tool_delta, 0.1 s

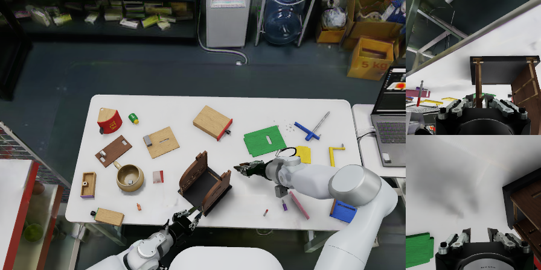R 120 1296 529, -57 72 40, -80 -36 -49, 31. L -32 1246 338, 58 50 65, -74 -1 67, 20. Camera 1338, -2 89 46, 100 2 0

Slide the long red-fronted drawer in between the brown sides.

R471484515502499488501 L500500500500500500499
